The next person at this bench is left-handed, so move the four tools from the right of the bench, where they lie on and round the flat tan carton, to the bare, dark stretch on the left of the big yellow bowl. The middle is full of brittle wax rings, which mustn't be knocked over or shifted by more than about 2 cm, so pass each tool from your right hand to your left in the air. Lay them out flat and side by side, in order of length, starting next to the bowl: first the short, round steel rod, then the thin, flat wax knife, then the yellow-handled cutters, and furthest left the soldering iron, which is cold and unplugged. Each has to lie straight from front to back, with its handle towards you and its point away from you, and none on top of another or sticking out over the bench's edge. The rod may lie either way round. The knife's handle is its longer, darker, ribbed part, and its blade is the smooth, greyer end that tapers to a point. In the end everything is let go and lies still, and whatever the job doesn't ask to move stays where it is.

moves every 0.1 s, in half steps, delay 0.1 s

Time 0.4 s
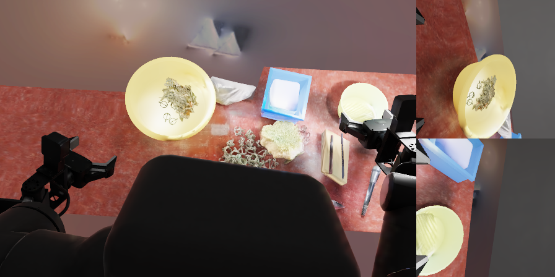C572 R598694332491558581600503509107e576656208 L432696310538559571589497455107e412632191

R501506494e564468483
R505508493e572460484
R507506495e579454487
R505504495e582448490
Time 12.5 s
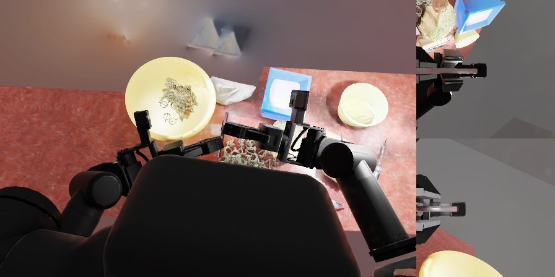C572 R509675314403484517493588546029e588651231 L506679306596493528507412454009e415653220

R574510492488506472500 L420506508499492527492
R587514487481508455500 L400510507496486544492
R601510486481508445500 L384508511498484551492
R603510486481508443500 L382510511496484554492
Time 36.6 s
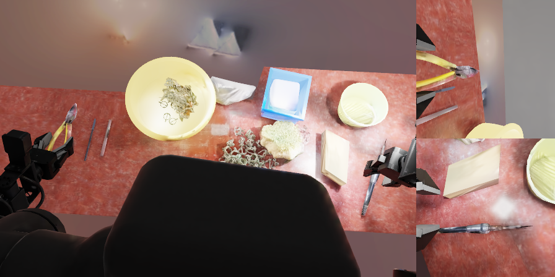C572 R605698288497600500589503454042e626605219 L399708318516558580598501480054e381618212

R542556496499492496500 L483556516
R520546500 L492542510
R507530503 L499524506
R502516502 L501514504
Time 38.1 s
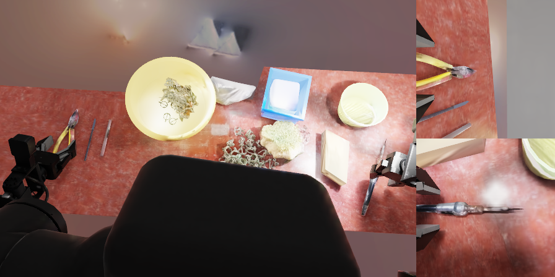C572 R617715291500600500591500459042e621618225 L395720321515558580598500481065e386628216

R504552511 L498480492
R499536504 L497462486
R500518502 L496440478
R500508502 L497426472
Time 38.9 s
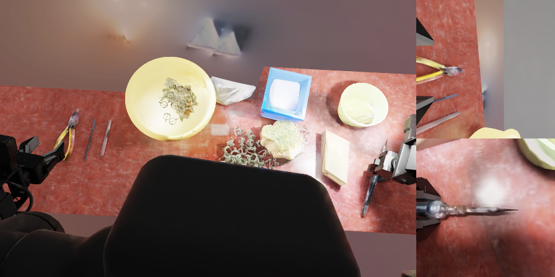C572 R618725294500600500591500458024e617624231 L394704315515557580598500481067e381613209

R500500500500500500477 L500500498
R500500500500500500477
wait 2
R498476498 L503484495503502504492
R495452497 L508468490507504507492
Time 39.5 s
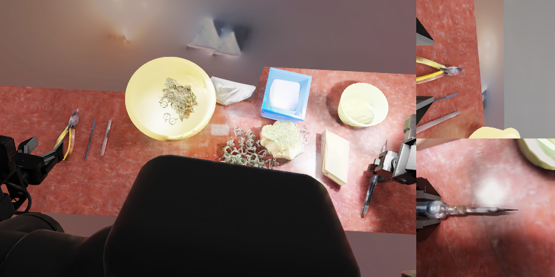C572 R617724294500600500591500458024e618623230 L394703314515557580598501481066e381612208

R481418498501500504490 L533454481512508510485
R463398499500502510490 L554450473513508514489
R438398508501502516490 L573454469515510515484
R421406511504502520490 L584460469515512515489
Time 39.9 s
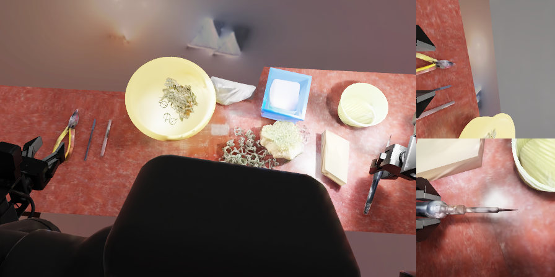C572 R609705294492600500589507456024e622616226 L403692310514550585596514476049e382607203

R399422516506500521490 L591472466515512513493
R394432519508500519490 L593476467515510513500e525508471
R382446523510500520490 L596480469515510513500e527514472
R381454525512500518490 L597480473515510513500
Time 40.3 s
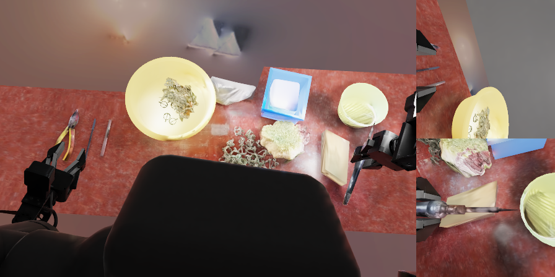C572 R590692298478598504587521455024e623613224 L419687304515543589592527472043e386607198

R372462525514500518490 L597484475515512513500
R367466526516500519490 L599486474515512513500
R367474526518502519490 L599488476515510513500
R369478528520502517490 L600488478515510513500
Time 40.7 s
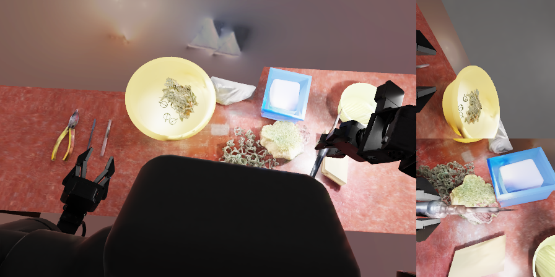C572 R565685304467593515582537457024e620619224 L438684299517535592586541468043e390611195

R365480529523504516490 L600488480517510513500
R363484527523506516490 L600488482517510513500e542544486
R360488523525506515490 L601492484515512513500e546546487
R362490525527508515490e420588497 L599494487515510513500
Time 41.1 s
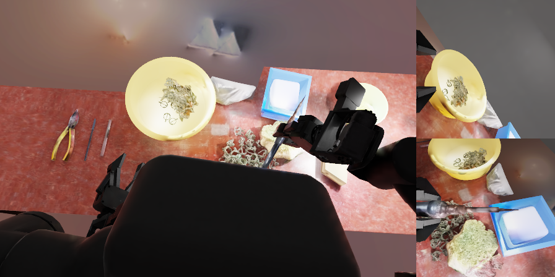C572 R540682312460585533576551460024e611632225 L457682296521525594577555468043e397619193

R360490523527510515490e407588494 L598496493515510513500
R360492523529512515490 L601498494515510513500
R375496518527510513490 L590500501513510512500
R390498511520510510490 L579502507510508510500
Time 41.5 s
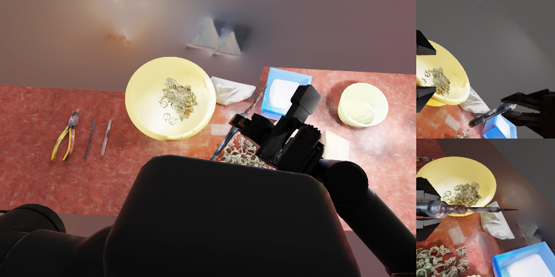C572 R514680319457572554569565467024e594648225 L476681294525518595568566470043e406629193

R424502507514508508490 L555500512510506508500
R444500503511506506490 L539500511507504505500
R476502503506504501490 L517502505
R487500496 L506502501
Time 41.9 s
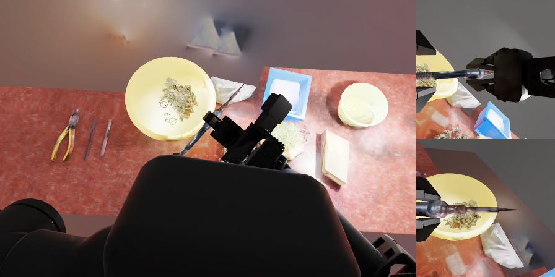C572 R500680321458564564564571471024e582655223 L486681296528513595564572472043e412635194

hold
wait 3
L508504519
L514506538
L516506552500500498500
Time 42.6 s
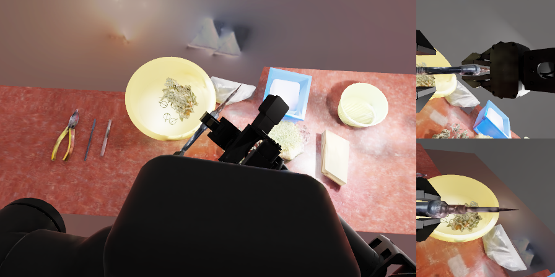C572 R499680320458564564564571471024e581655223 L487682299528514595563572471043e413637196

L515506556
L508504543e501530536
L503502528e492520532
L506502511500502500460
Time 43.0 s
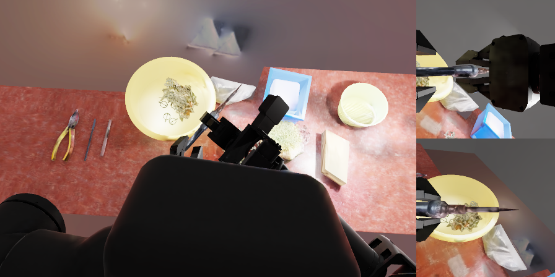C572 R499680320458564564564571471024e581655223 L490683308528514595564571471043e416643201

L503500504500502500460
L500502500500502500469
L500500500500500500485
L500500500500500500485
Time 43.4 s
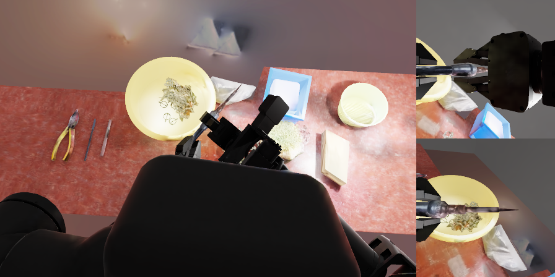C572 R499680320458564564564571471024e581655223 L490683309529514595564571470016e415644203

L500500500500500500484
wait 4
R500500500500500500518
R500500500500500500518
R500500500500500500516
R500502500500500500505
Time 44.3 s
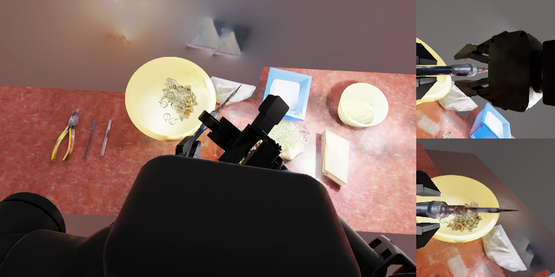C572 R499680320458564564564571471040e582655223 L490683309529514595564571470016e414644203

hold
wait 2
R506494491499498496500 L476498492
R513486483500498492500 L453496487500498498490
R528476474503496485500 L414496486492492489490
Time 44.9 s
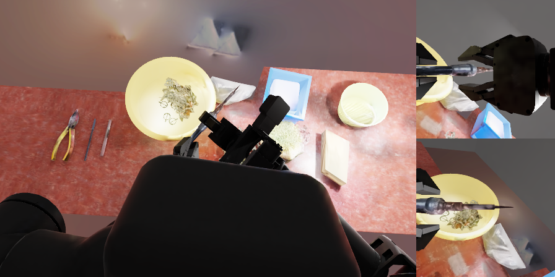C572 R500679319459565564566570471041e583655223 L487683307529514595564571470016e412642202

R542476467504494479500 L387496487484486483490
R555480467506492476500 L370498491480484481490
R561484470506492476500 L364500494480484480490
R566492475506492476500 L361502499482484479490
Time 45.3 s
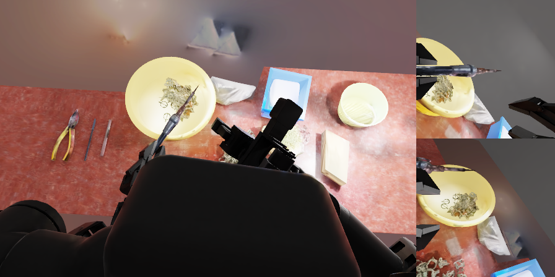C572 R511675313467569564578558477041e593649220 L462684305521524595578555469016e400629198

R567494477506492476500 L362504501482484479490
R569500480505494475500 L362508503480484481490
R570504482505494475500 L360514505480484481490
R568506483504492477500 L361518507480484481490
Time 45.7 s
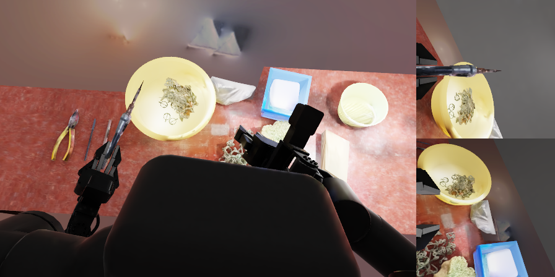C572 R523675309475571565587546483041e603642218 L438686305516533593588538471016e392617196

R568508485504492477500 L361520509480484481490
R569510487505494475500 L363524510480484481490e491478498
R569512487505492475500 L363530510480482481490e492488502
R567514487504492477500 L364538512482480479490
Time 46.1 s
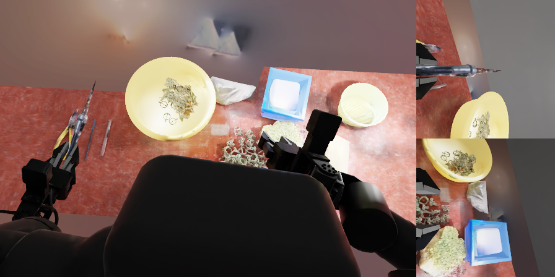C572 R538677307484573567594531489041e613631215 L411691307512546588595519477016e388611196

R571514490503494475500 L371546515482484479490
R569516488503492475500 L380558520484486483490
R567516491505492475500 L386570520485486487490
R562518492504494479500 L414578517493492493490
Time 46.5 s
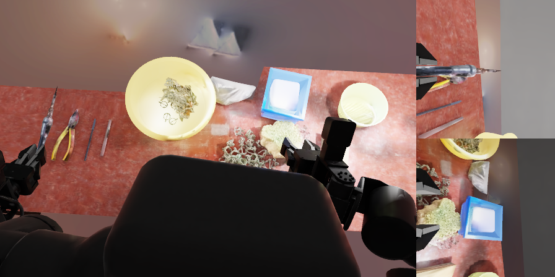C572 R552679305494572569599514495041e619620213 L386703309510556582599502487016e386614201

R551518492503496483500 L442578515
R540514494501496485500 L474566511
R527510495500498490500 L488550511
R516506497 L498530509
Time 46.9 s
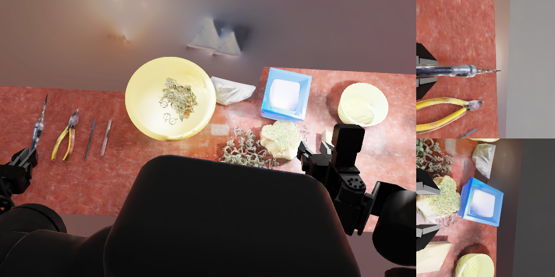C572 R561682304500571571600502498041e623613212 L376717311509558581599500489016e387624209

R507506496500498498500 L501518504
R504504497 L501504504
R502504498
R500502498
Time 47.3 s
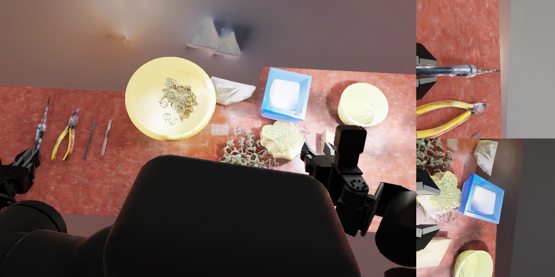C572 R563682304501571571600500499041e623611212 L375720311509558581599500489016e388627211

hold
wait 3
L502500500500500500522
L502500500500500500522
L500500500500500500519
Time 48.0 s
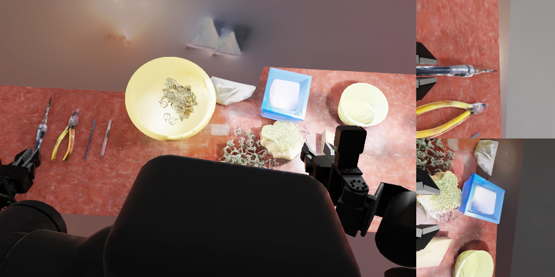C572 R563682304501571571600500499041e623611212 L375720311509557581599500489025e388627211

L500502500500500500506
hold
hold
hold
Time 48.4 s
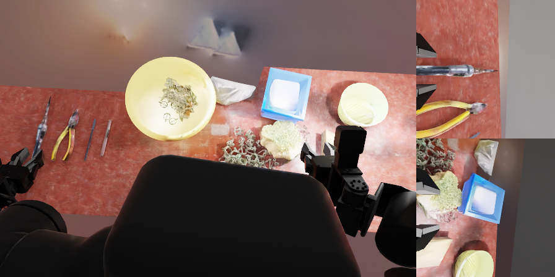C572 R563683304500571571600500499041e623611212 L375720312509557582599500489037e388627210

hold
L500500498
L500498500
L501480494
L500462488
L494438479
L493422475
L492422471
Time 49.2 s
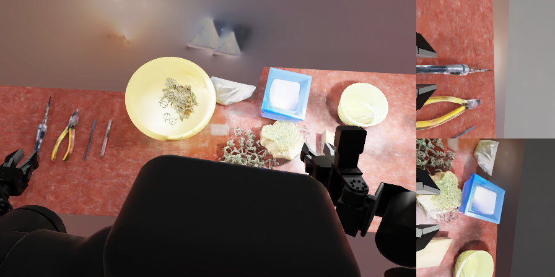C572 R563683304500571571600500499041e623611212 L375711308509557582599499489037e386620206

L492426471
L494458481
L496484493
hold
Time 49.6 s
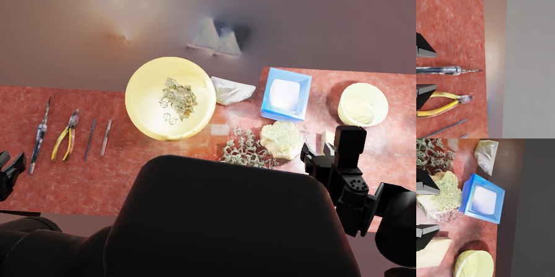C572 R563683304500571571600500499041e623611212 L375700304509557581599500489037e384609201

hold
hold
hold
hold
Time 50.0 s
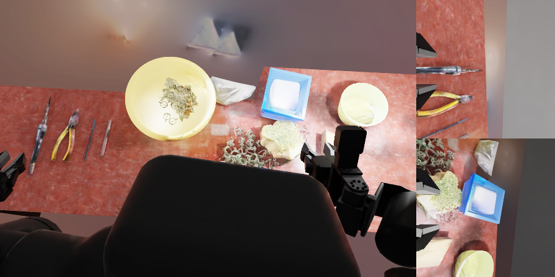C572 R563683304500571571600500499041e623611212 L374700304509557581599500489037e384609200

hold
hold
hold
hold
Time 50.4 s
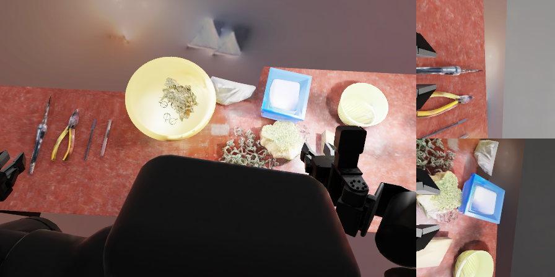C572 R563683304500571571600500499041e623611212 L374700304509557582599500489037e384609200

hold
hold
hold
hold
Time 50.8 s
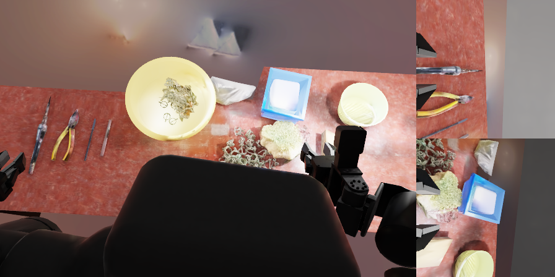C572 R563683304500571571600500499041e623611212 L374700304509557582599500489037e384609200

done
